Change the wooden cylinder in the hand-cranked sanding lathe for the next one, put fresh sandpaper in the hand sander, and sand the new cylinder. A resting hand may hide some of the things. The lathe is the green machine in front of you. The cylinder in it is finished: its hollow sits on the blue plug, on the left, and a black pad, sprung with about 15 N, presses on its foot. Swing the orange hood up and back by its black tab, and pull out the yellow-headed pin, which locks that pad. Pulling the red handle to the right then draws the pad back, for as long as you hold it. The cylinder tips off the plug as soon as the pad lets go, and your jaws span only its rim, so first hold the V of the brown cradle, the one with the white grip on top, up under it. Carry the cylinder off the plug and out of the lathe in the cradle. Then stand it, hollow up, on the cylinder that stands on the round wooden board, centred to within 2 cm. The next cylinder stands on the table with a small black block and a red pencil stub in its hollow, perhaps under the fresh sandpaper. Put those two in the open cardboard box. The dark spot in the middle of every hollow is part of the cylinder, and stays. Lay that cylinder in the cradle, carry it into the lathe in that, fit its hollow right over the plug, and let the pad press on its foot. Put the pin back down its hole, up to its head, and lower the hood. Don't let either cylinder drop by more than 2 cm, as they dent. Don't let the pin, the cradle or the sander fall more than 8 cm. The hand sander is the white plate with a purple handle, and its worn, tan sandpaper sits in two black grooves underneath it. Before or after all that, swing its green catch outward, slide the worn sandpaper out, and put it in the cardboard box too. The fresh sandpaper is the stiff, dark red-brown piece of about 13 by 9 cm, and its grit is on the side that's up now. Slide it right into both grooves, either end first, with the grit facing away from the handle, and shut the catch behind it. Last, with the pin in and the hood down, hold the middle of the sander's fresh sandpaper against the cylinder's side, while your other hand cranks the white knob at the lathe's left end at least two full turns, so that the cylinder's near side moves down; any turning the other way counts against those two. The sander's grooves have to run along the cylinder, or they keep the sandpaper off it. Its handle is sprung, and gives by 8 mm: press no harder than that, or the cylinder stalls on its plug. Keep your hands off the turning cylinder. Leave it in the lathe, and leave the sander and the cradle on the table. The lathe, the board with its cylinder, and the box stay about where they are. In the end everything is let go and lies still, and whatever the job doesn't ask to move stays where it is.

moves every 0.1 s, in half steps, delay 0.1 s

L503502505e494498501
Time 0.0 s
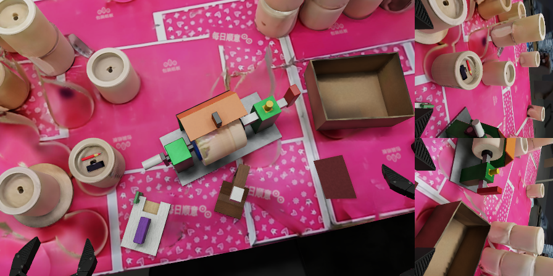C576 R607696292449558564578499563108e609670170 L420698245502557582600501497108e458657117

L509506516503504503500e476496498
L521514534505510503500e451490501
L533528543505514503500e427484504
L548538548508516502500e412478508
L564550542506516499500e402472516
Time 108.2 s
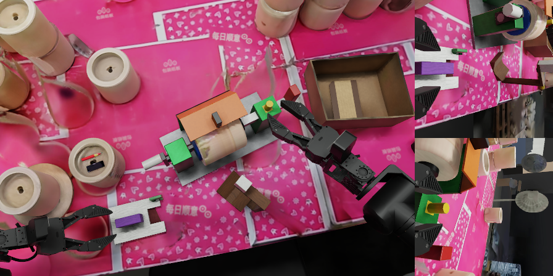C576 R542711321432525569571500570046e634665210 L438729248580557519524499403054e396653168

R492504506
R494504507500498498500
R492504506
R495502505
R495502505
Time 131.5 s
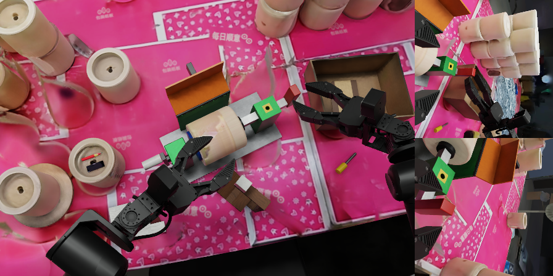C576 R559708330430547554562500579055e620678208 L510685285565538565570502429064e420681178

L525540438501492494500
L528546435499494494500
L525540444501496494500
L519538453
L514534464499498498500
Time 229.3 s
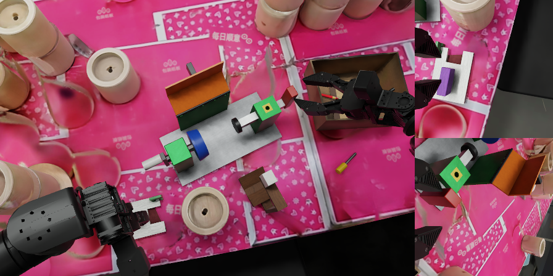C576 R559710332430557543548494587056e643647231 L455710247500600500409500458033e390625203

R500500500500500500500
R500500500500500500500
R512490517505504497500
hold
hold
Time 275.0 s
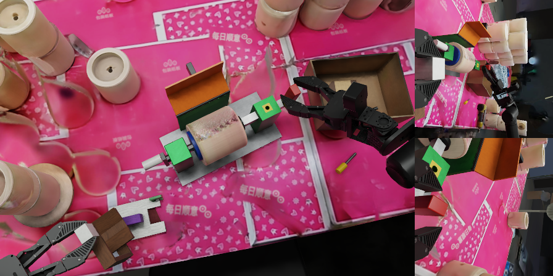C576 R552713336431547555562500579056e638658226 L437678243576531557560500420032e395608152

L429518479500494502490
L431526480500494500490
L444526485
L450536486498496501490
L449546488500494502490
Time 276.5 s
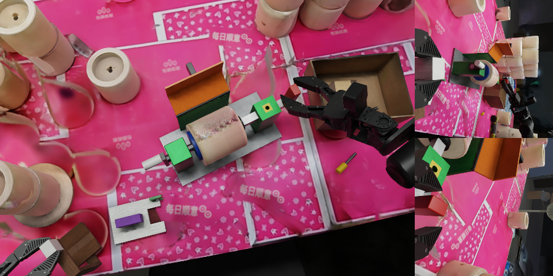C576 R552713336431547555562500579056e638658226 L413702236572531562565500424032e390625163

L496514501
L498510500
L498510500
L498512501
L498512501
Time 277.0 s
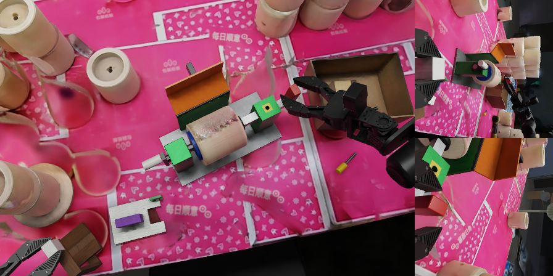C576 R552713336431547555562500579056e638658226 L413704236572532562565500424032e390627164

L498510500
L500506500
L500504502
L500504502
L500504502
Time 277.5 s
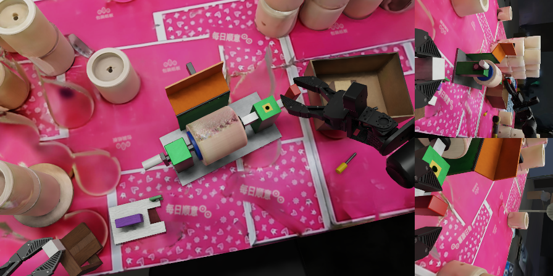C576 R552713336431547555562500579056e638658226 L413705236572531562565500424032e390628165

L500504502
L500504502
L498504501
L498504501
L500504502
hold
L500504500498498500529
L500504500498498500529
L498502500500498500526
L498500500500500500512
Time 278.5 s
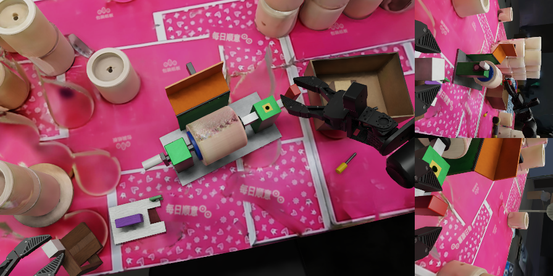C576 R552713336431547555562500579056e638658226 L413706236571531562566500425052e390628165

hold
hold
hold
hold
L496488499
L495478497
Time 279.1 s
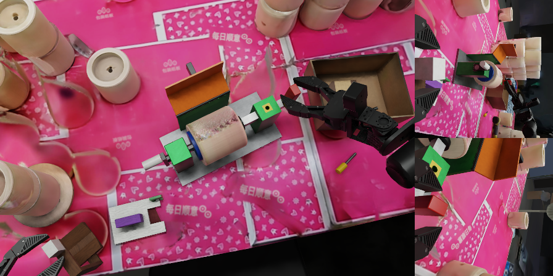C576 R552713336431547555562500579056e638658226 L412705236572532562566499425059e390626164

L490454491
L488438489
L489446493
L494462499
L498480500
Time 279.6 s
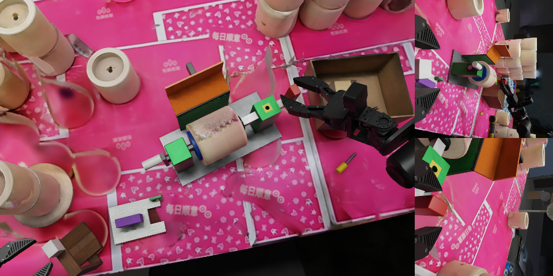C576 R552713336431547555562500579056e638658225 L410694234572532562566499425059e391620159

L498492500
hold
hold
R505488495
R510476492
R523446481
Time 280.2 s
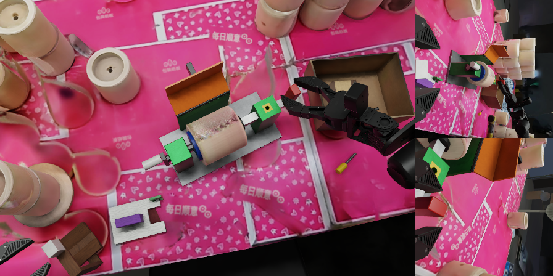C576 R553711335430547555562500579056e639656223 L410694234572532562566500425059e392619158

R530422468
R532408458
R530408451
R532412452500498500489
R533414456500500500489
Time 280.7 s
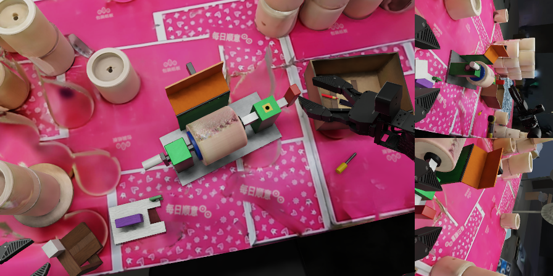C576 R560689325430547554561500579054e645646214 L410693234572532562566500425059e392619158

R529436474500502498487
R518454484502500499492
R510480492
R504494499
hold
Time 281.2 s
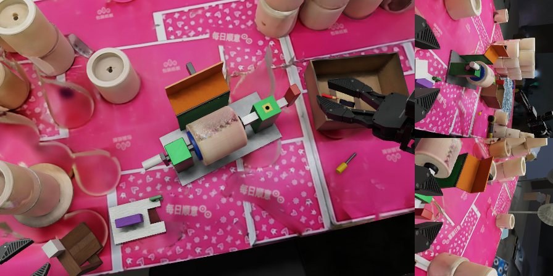C576 R564679321430547554561499579041e646645206 L410693234572532562566500425059e392619158

hold
R500502500e500500500
R499506498501498496500e500500502
R497514495504494493500e499500504
R492522492505488489500e501500506
R490530489506484485500e500500510
R493536488506482481500e502500511
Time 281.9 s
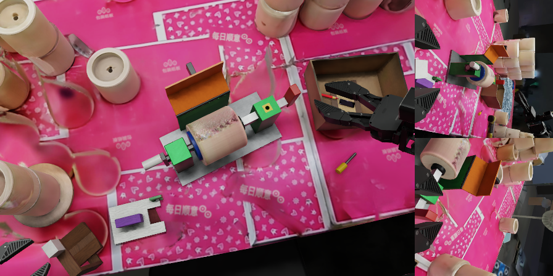C576 R564683319431550552556493582041e646645207 L410693234572532562566500425059e392619158

R491544484507478479500e501500513
R492550480508476475500e501500513
R494558474508474473500e501500513
R495564468507470471500e501500515
R500572463504468466500e500500516
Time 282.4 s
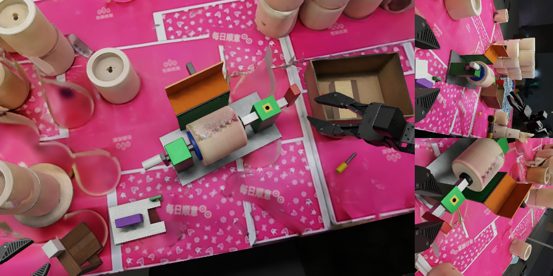C576 R563698313434564539531475592041e646645210 L410693234572532562566500425059e392619158

R507576461504466464500e500500516
R514578458505464462500e500498516
R523582452501464459500e500498516
R530580451501464459500e500498516
R538576453500464457500e501498515
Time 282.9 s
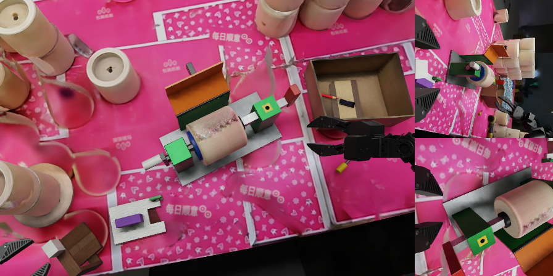C576 R567716303449582525494468595041e646645213 L410693234572532562566500425059e392619158

R548574454498464456500e501498515
R551566456499464459500e501498515
R559562460499468459500e501496513
R562554463497470458500e501498513
R561546469497472460500e499498512
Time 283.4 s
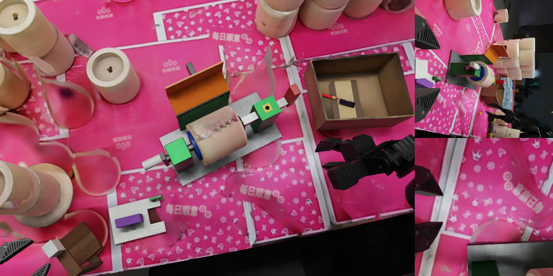C576 R583735291483598512452481586041e646644216 L410693234572532562566500425059e392619158

R559536477500476465500e500498510
R554528482499480469500e500496508
R549522483499482471500e500498508
R540514489499486477500e501498506
R528510492500490484500e501498504
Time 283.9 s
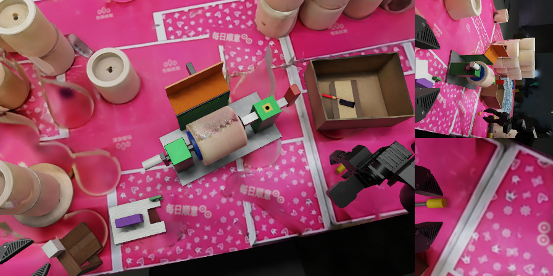C576 R596741287507599510436496576041e646644218 L410693234572532562566500425059e392619158

R517506498500494490500e501498504
R506502499e501498502
hold
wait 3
R503506505
R503512507
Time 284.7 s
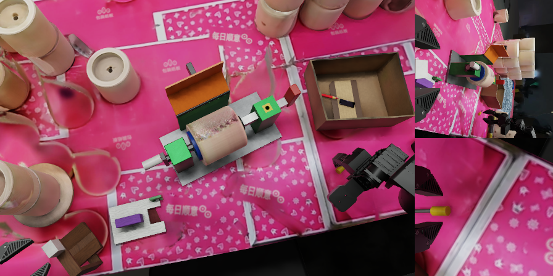C576 R599743286512599511433500574041e646644219 L410693234572532562566500425059e392619158

R501512504
R499510504
R499512504
R501512504
R501512504
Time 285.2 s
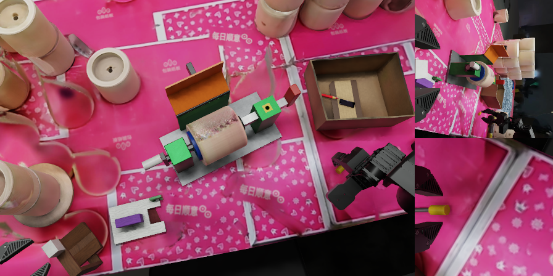C576 R599746287512599511433501574041e646645220 L410693234572532562566500425059e392619158

R499510504
R500510502
R500510502
R500510502
R500508502
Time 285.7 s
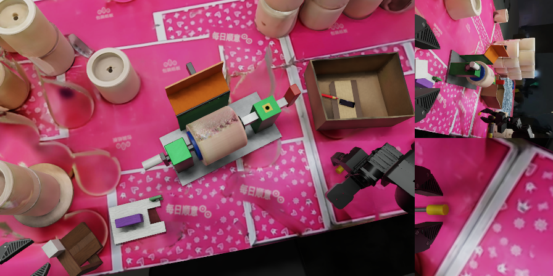C576 R600748288513599511433501574041e645646221 L410693234572532562566500425059e392619158

R498508501
R498506501
R498506501
R498508500
R498510500
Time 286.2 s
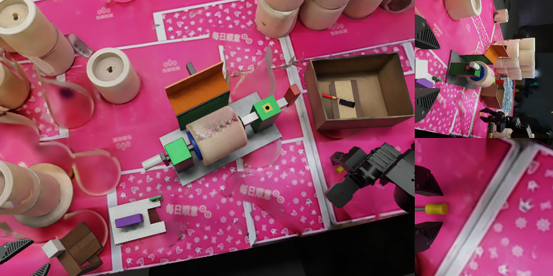C576 R600750288513599511433501574041e645647221 L410693234572532562566500425059e392619158

R498510500
R500510502
R498508500
R498504500500498502460
R498502500500498502460
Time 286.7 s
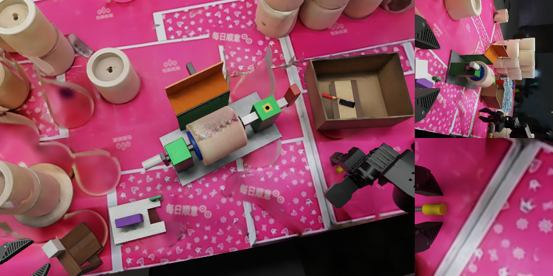C576 R600751288512599511432501574036e644648221 L410693234572532562566500425059e392619158

R500500500500500500470
R500500500500500500484
R498500500500500500484
R498500500500500500484
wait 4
R498488500
R498478500
R500452502
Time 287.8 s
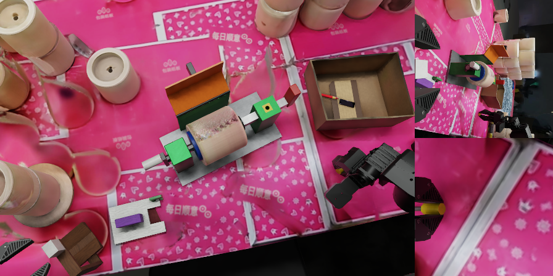C576 R600750288512599511432501573017e645647221 L410693234572532562566500425059e392619158

R502434500
R501414502
R502406500
R500394502
R500388502
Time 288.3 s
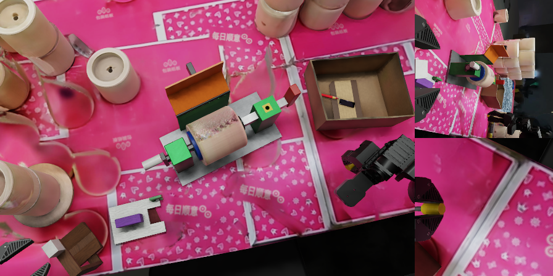C576 R600728288513599510432502573018e648641217 L410693234572532562566500425059e392619158

R499384504
R499386506
R499416506e507478496
R498444508e510470502
R502474500
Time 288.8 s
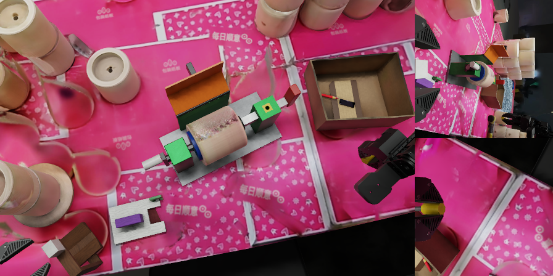C576 R600706288512599510432500573018e648639213 L410693234572532562566500425059e392619158

R502492500
hold
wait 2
R494502501501502504490e500502498
R477506501501504513490e497508493
R457512500500508525490e494516488
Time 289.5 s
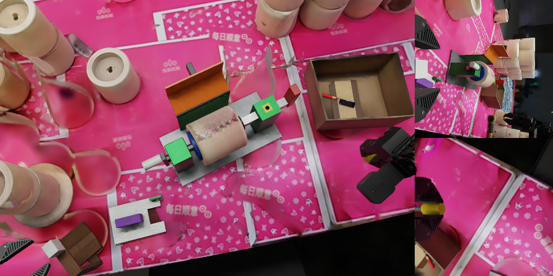C576 R598705288509599511433497574018e648638212 L410693234572532562566500425059e392619158

R434516503500512537490e491524484
R420514508502520546490e489532479
R406508515502524554490e486538474
R396498523502528562490e482544473
R393486535503534566490e477550474
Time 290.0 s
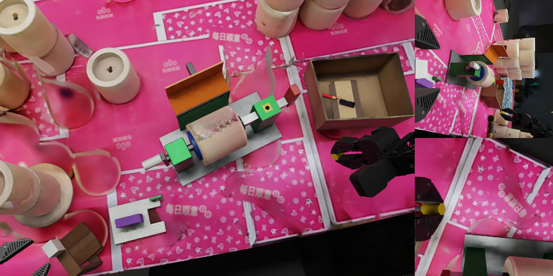C576 R575707292467593515454470584018e645646208 L410693234572532562566500425059e392619158

R395474545503540568490e471554475
R403464553501542568490e466558478
R414458560498544569490e461560481
R427458565497546567490e459560482
R443462567494548562490e456558486
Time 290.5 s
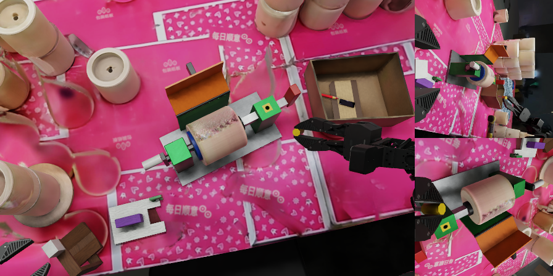C576 R551697306429559538513458590018e637659202 L410693234572532562566500425059e392619158

R454468563491546557490e455556490
R464476559488544553490e454552493
R470484550485538548490e453548497
R474492541484534541490e457542500
R478500534484528533490e461536501
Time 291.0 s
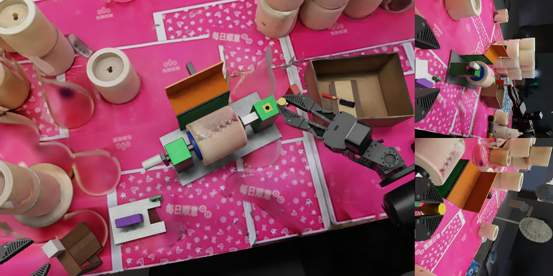C576 R542691321428531562560485578018e627671201 L410693234572532562566500425059e392619158

R478504524486520525490e469528503
R484502517490516518490e475520502
R489502510495510511490e485512501
R493500503499504506490e492506500
hold
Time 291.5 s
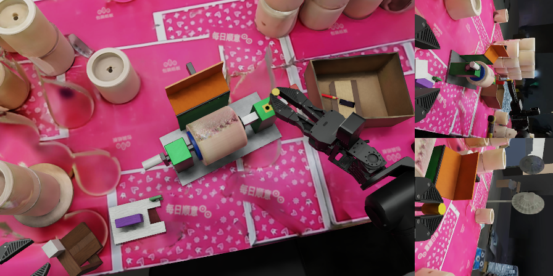C576 R539692324432526568571500571018e622676201 L410693234572532562566500425059e392619158

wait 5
R500502502
R500504500
R500506500
R500508500
R500512500
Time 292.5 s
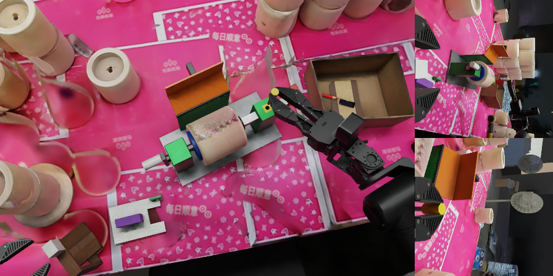C576 R539693324432526568571500571018e621676201 L410693234572532562566500425059e392619158

R500510500
R500506500
R500506500499500498490
R500508500
R498508500
